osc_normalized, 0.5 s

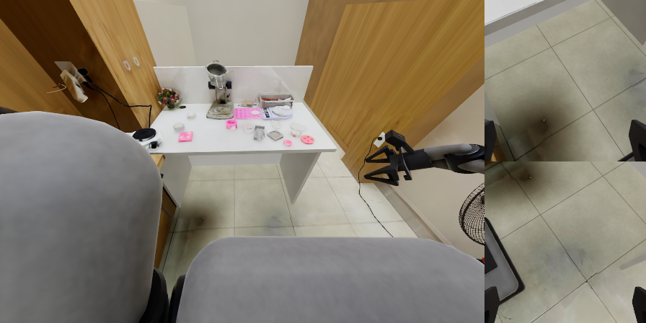R 409 -385 152, 36 58 -73, 85 -53 0, 89. L 399 384 139, 68 -36 -64, -47 -88 0, 89. Base. Camera 67 61 534, 70 0 -72, 0 -100 0

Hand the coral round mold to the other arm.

[0.000, 0.000, 0.000, 0.000, 0.000, 0.000, -0.98, 0.000, 0.000, 0.000, 0.000, 0.000, 0.000, -0.98, 0.156, 0.018, 0.000]
